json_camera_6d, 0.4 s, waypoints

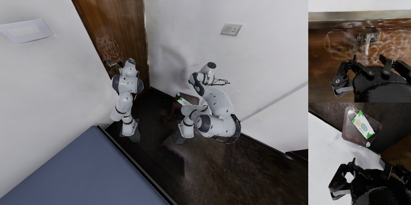R 453 -222 992, 4 19 98, -100 0 4, 88. L -455 -470 1114, -80 -46 39, -2 -62 -78, 87. Camera 1114, -2 -62 -79
{"right": {"position": [0.453, -0.222, 0.992], "rotation": [-0.003, 0.982, -0.187, -0.999, 0.004, 0.037], "gripper": 0.088}, "left": {"position": [-0.455, -0.470, 1.114], "rotation": [-0.604, 0.633, -0.484, -0.021, -0.620, -0.784], "gripper": 0.087}}

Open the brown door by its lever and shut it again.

{"right": {"position": [0.513, -0.347, 0.936], "rotation": [-0.121, 0.993, -0.002, -0.970, -0.118, 0.214], "gripper": 0.088}, "left": {"position": [-0.455, -0.471, 1.115], "rotation": [-0.605, 0.633, -0.483, -0.020, -0.619, -0.785], "gripper": 0.087}}
